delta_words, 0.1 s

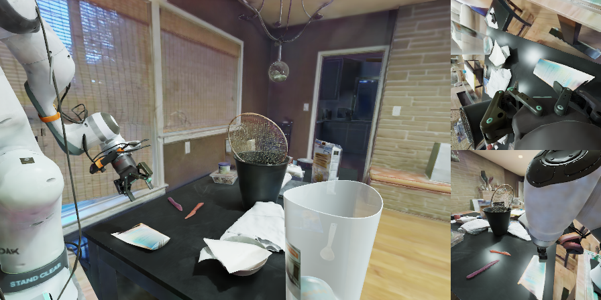R -301 343 768, 55 81 -22, -81 58 11, 90. Camera 530, 0 21 98, 100 -2 0

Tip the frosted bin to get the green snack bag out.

R right 58 up 46 near 53 tipaway 2 ccw 6 tipleft 3 close 1
